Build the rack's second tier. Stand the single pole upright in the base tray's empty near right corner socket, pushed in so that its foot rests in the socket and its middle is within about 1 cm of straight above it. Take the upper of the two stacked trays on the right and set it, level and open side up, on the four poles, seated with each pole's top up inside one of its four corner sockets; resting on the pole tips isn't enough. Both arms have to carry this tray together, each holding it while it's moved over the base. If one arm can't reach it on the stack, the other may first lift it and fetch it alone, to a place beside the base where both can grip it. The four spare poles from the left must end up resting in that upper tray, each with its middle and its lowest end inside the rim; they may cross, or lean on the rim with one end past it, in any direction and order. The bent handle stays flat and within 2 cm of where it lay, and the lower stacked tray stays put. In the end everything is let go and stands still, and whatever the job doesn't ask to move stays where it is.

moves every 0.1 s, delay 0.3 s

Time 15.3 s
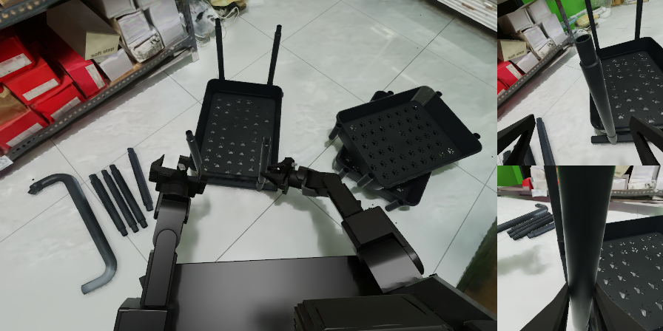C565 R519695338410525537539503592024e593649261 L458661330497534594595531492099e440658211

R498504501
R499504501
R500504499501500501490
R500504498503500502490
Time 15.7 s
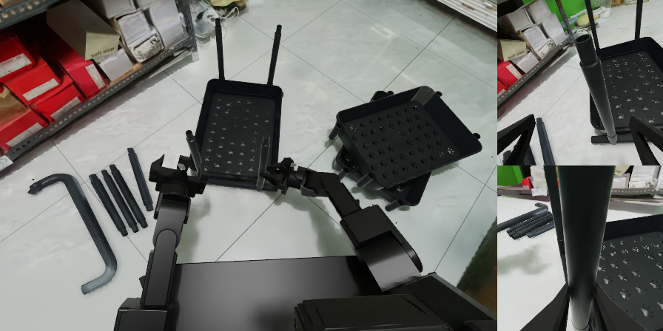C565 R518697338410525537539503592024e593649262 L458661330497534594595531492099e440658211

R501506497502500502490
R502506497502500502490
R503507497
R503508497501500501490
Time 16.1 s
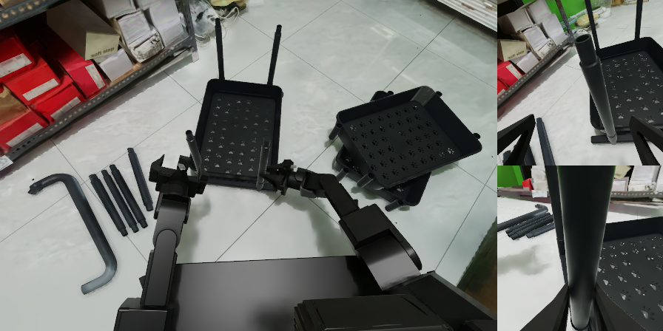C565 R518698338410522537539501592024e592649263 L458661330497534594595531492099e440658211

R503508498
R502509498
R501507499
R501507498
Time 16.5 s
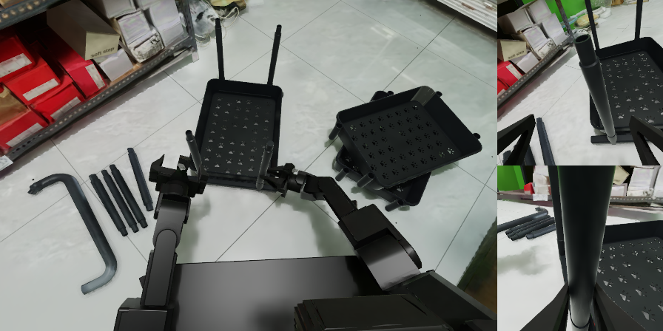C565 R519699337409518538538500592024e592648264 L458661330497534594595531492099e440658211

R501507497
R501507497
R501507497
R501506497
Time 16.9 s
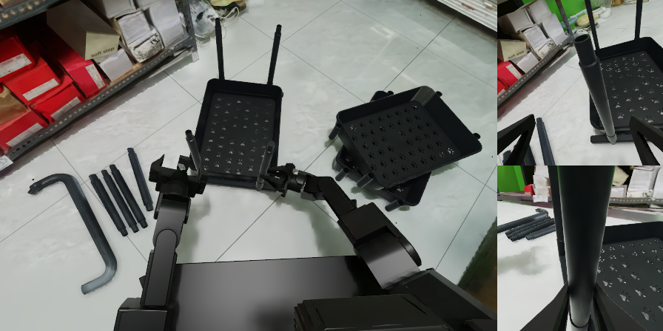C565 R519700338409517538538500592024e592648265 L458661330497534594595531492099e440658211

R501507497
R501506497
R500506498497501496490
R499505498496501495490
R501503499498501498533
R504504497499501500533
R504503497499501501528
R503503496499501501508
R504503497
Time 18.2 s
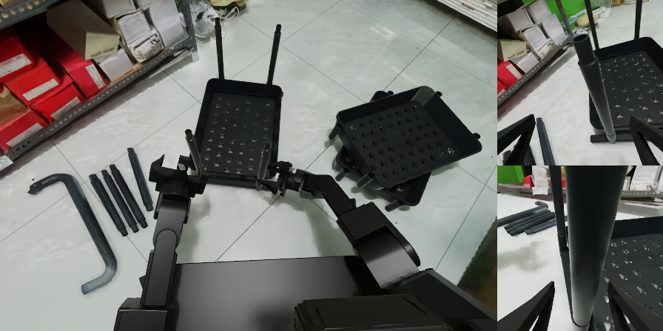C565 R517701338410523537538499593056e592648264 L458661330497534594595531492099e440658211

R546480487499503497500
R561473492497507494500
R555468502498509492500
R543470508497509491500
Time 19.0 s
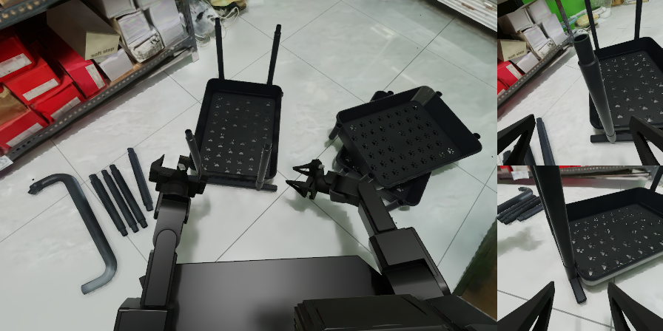C565 R543693334420541544551507586056e606651246 L458661330497534594595531492099e440658211

R549475513494512487495
R551475513492513487495
R552478515492514487500
R552481519493513486500
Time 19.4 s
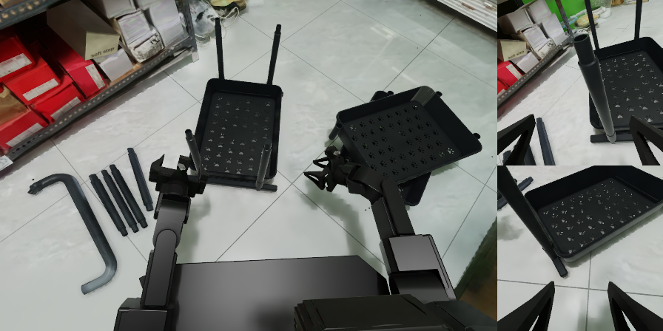C565 R560688338437560549566508575055e609651242 L458661330497534594595531492099e440658211

R551483524493513486500
R552484527493514486500
R554493525491514486500
R555502522490514486500
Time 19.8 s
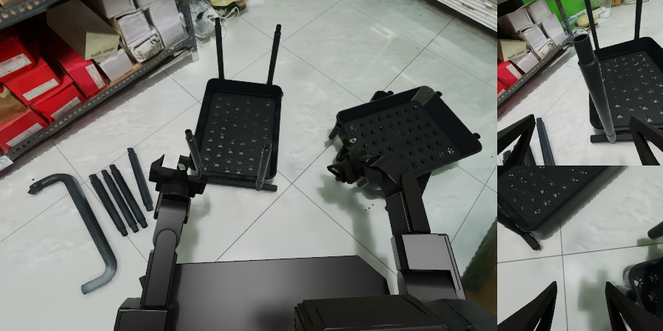C565 R580686342461579547581505559051e612649243 L458661330497534594595531492099e440658211

R548503519491512488500
R537501515492509490500
R526501511494505492500
R519500508496503495500
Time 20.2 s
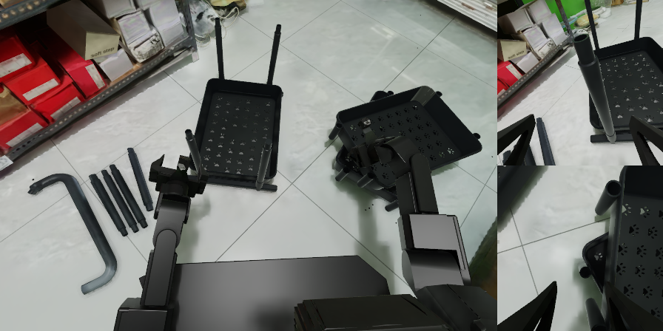C565 R600685351486590542591495542051e615644253 L458661330497534594595531492099e440658211

R514498505498502496500
R509496504499501497500
R505495504
R505494504
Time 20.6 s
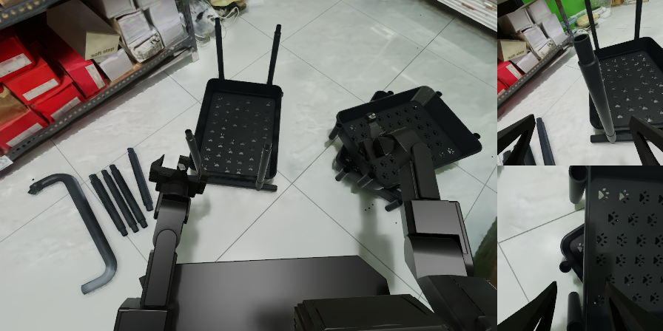C565 R608687354496593536593491535051e615641259 L458661330497534594595531492099e440658211

R504494504
R504494504
R504495504
R504497502
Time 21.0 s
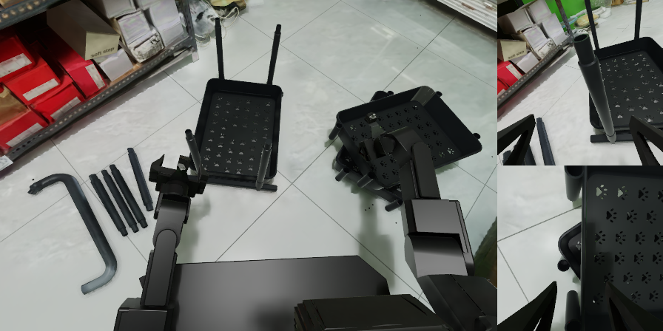C565 R608687354497594535593490535051e615640259 L458661330497534594595531492099e440658211

R502499500
hold
hold
hold
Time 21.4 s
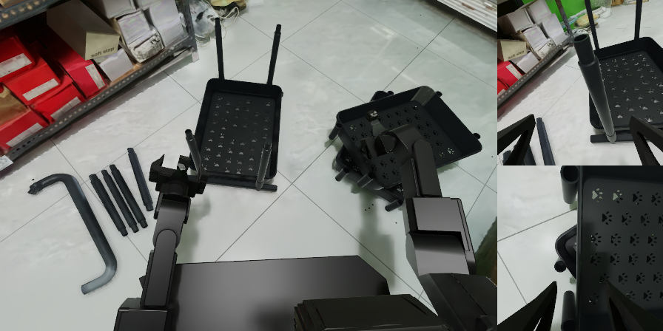C565 R609685355498594535593489535051e616639260 L458661330497534594595531492099e440658211

R500511504
R500522509
R499531510
R496534510
R494532508
R489529507498500502500
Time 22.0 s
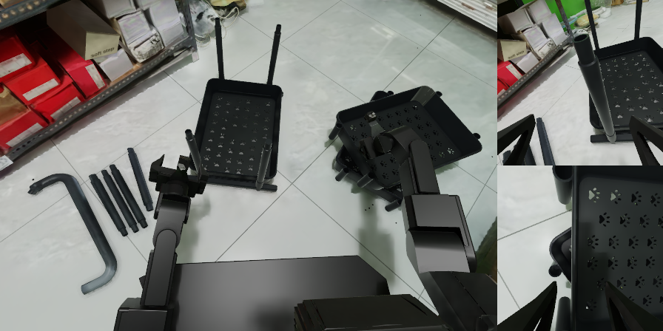C565 R611690358500593537593486534051e616638263 L458661330497534594595531492099e440658211

R485524506498499503500
R485520505498499503500
R487514504
R486511503
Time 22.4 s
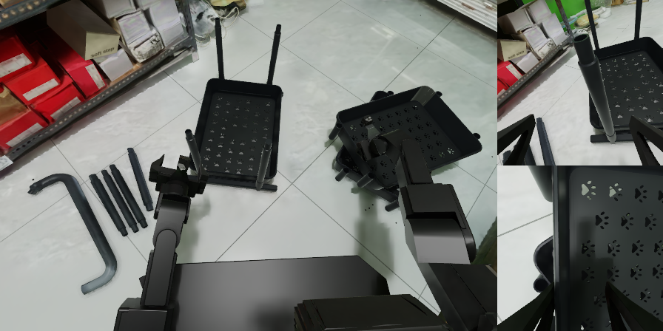C565 R614700361501593536593486533051e615634269 L458661330497534594595531492099e440658211

R485507502
R485504502
R486502503
R485502503
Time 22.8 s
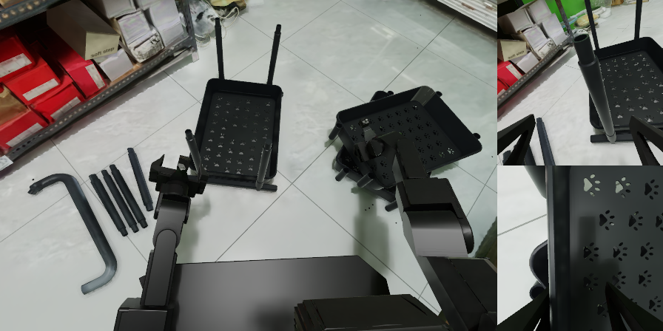C565 R614704362501594535593487533051e613632272 L458661330497534594595531492099e440658211

R486502503
R485502503
R488501503
R494500502
hold
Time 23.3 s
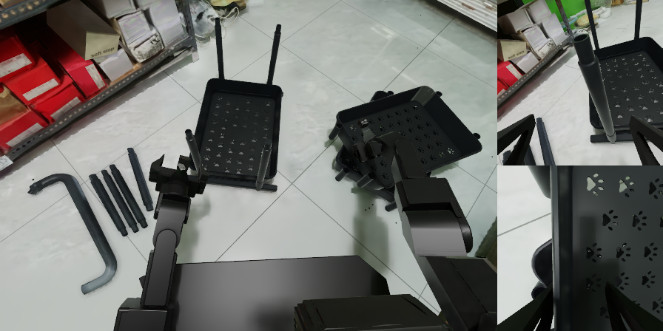C565 R612705362500594535593488534051e613633273 L458661330497534594595531492099e440658211

hold
hold
hold
R500501500500500500460
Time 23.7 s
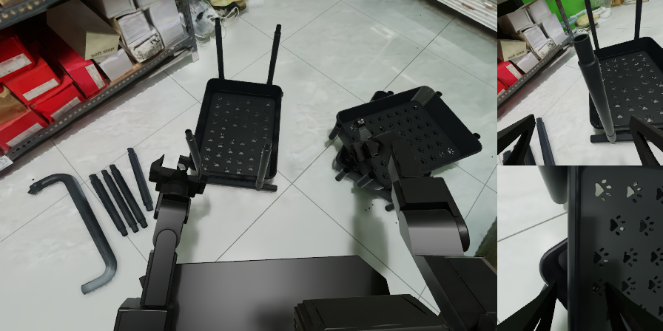C565 R610705363499594535593488534051e612633273 L458661330497534594595531492099e440658211

R500500500500500500460
R500500500500500500465
R500500500500500500486
hold
hold
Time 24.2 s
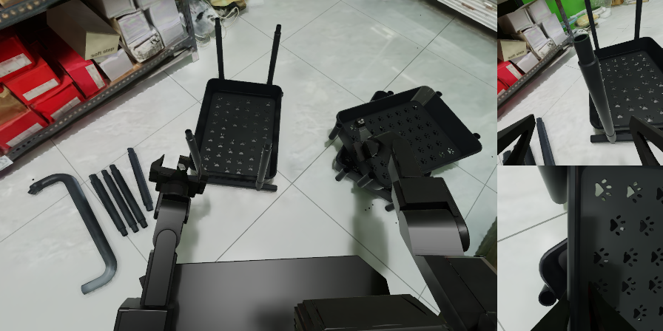C565 R610705363499594535593488534008e612633273 L458661330497534594595531492099e440658211

hold
R500494500501500498498 L503487496497503498493
R500488500502500496498 L505473492494506496493
R500473503503499496498 L505446490494509494482
R500462504504499496498 L505431489493511492486
R500448504506498498498 L508423492495510493478
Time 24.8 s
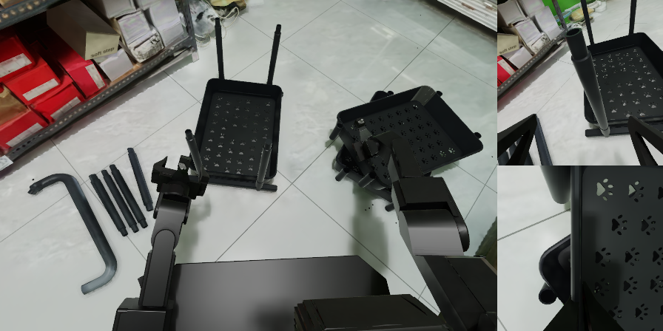C565 R610705362500594534593487534003e612633272 L460661328502541591595527486094e439657212

R499437504507497500498 L512429493495509493485
R503436491507492499498 L526436499495508493483
R505438478506489498498 L533441503494505494491
R504441469506487498498 L546454509496504493494
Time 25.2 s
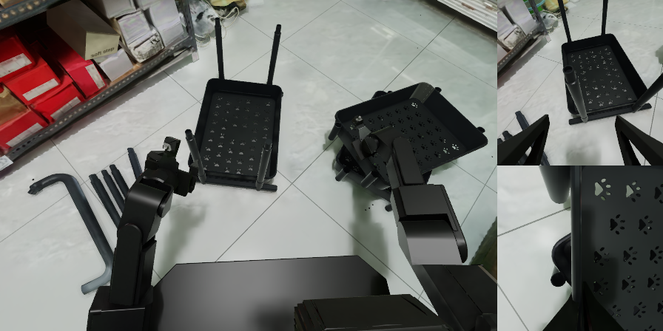C565 R606695359502595531591485538003e613637267 L465640323522555581594510468065e431654221

R500445466505485498498 L553467512498502494500e521488558
R497444468506484498498 L550481513496500497500e500475555
R496442469506485498498e536481476 L545485515497500501500
R496443470506485497498e541473479 L542487518497498502500
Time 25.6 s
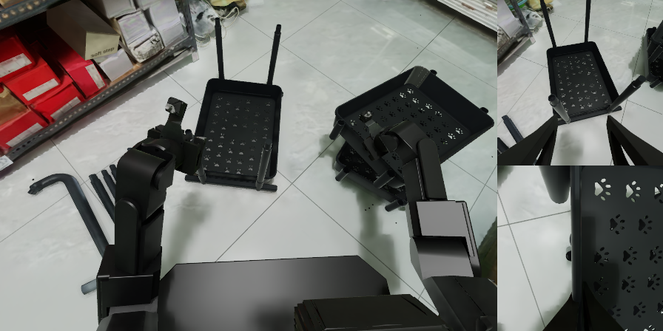C565 R603677348495595530584487553003e619639257 L476620325529560574594498465051e434650244

R497450466504483493498 L544493519496497502500e494446563
R488455468504482497498 L547492522496497504500
R484459468504481497498e539456488 L552491525496495503500
R486460468503482496498e536454491 L559489526496495502500e539433561
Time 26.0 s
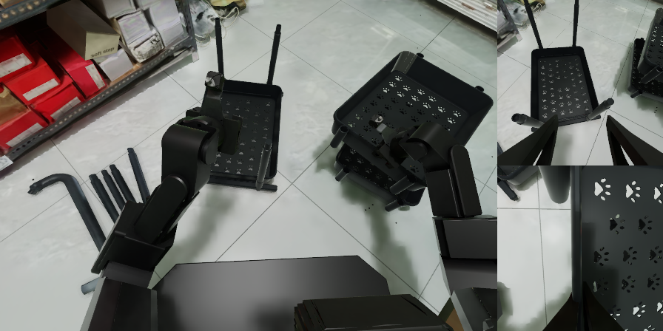C565 R599659335487594530571487569003e631633249 L495614332530563572594490469051e434636267

R488459470503482495498 L566489524495497502500e554441551
R482456475505482498498 L563488526495496503500
R480457476506482499498e520461500 L562491526494494501500
R483460474505482498498e520458501 L552494522494495500500
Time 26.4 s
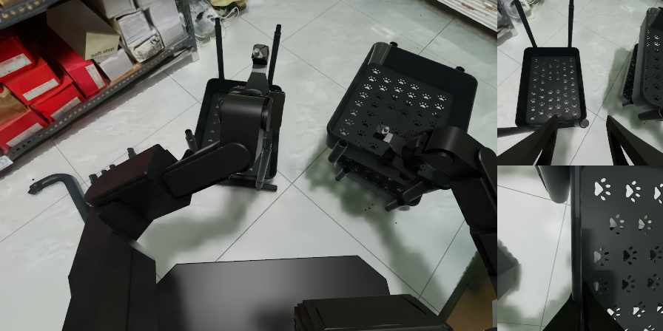C565 R593647321481595525552488585003e644619246 L515609341524568570597489477051e441611291

R484460473504482497498 L542495518496496501500e545470512
R485466478504485498498 L526496514497496500500e529472508
R486472482504487499498e510470503 L517493511500497502500
R493479486503491499498e510469500 L513498503
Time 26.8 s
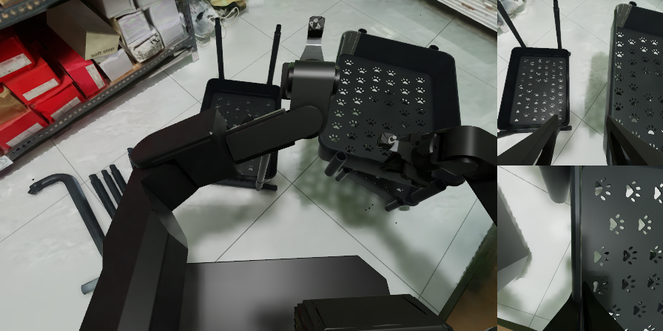C565 R585634311474594521531487594003e650606247 L537605350521573565598486484051e463598302

R499483489503494497498 L509501500
R500488494502497499498 L505500500e503487503
R499492496502498500498e504489498 L504500499e502487503
R501492498e504490497 L501495501502500502500
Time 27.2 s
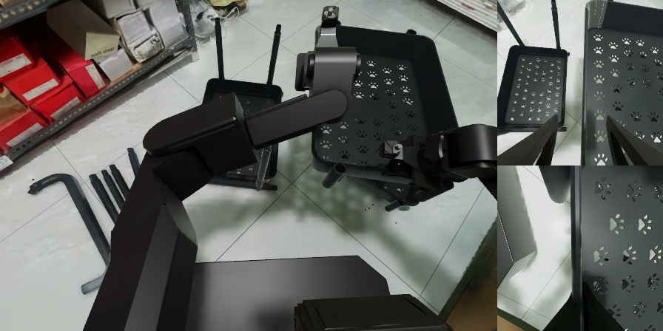C565 R580627305471594519516485598003e653598249 L542603354518574565598487487051e469591304

R504491498503499498498 L500497502
R503491499503499499498
R502491499
R502492500
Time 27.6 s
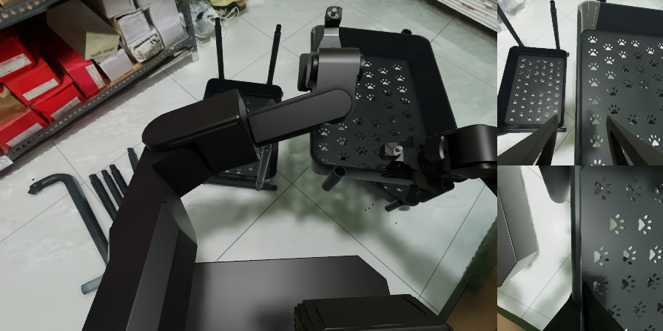C565 R579626304471594518514486598003e653596249 L543603354518573565598488487051e470589305

R501494500
R500497500
hold
hold
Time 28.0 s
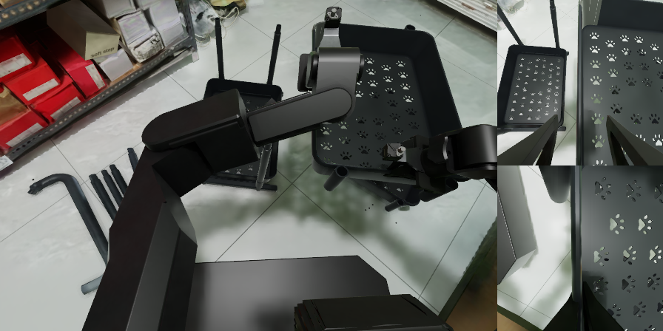C565 R580625304472594519514484598003e654595248 L543604354518574565598487487051e470589305

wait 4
L504513507
L509525514501499499500
L511541514498498498500
L511548513496499499500e512528492
L506537512496499499500e508518494
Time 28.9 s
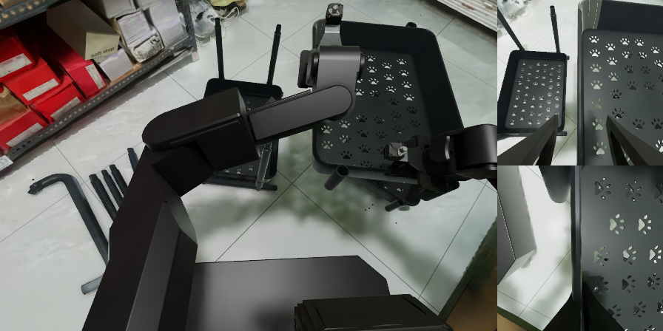C565 R580624304471594520514483598003e654594248 L543604357518571568598488487051e470590305

L502525511
L504517505
L505517500
L504511499499500499460
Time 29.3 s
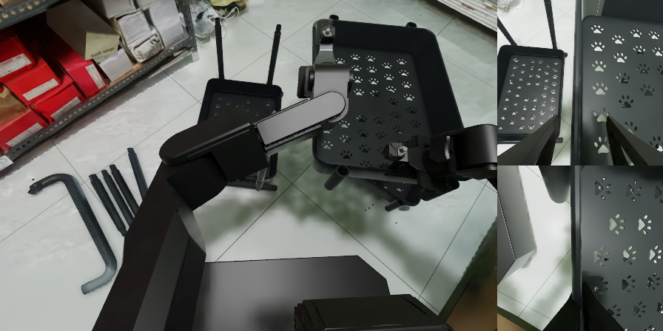C565 R580624304471594520514483598003e654594248 L546618363518572567598487488051e474598303

L502506498499500499460
L502504497499500499465
L502503497499500499486
L503504497
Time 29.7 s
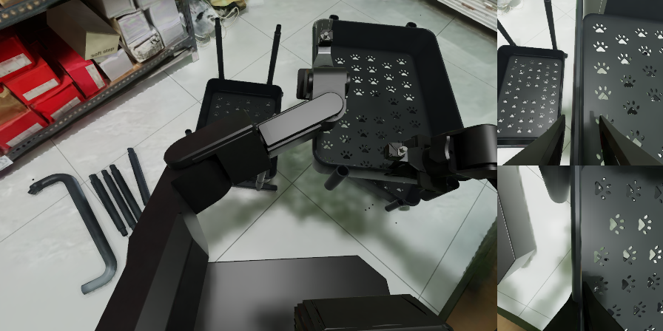C565 R580624304471594520514483598003e654594248 L547621365517572567598487488025e476601302

L503503497
L503504497
L503503497
L503502497
